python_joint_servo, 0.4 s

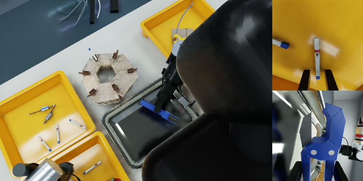R joints -43 -17 10 -46 -85 93 55, 221 -38 53, -41 84 -36, -16 32 93, 47. L joints -9 22 22 -102 24 92 -107, 209 395 17, 1 0 -100, -50 87 0, 22. Camera 89 156 891, 28 -19 -94, -57 -82 0
right.servo_j([-0.755, -0.296, 0.172, -0.799, -1.477, 1.631, 0.956])
right.gripper.move(0.047)
left.servo_j([-0.149, 0.382, 0.391, -1.780, 0.423, 1.604, -1.868])
left.gripper.move(0.022)

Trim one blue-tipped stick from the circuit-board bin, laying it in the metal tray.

right.gripper.move(0.043)
left.servo_j([-0.151, 0.387, 0.388, -1.772, 0.426, 1.606, -1.873])
left.gripper.move(0.000)
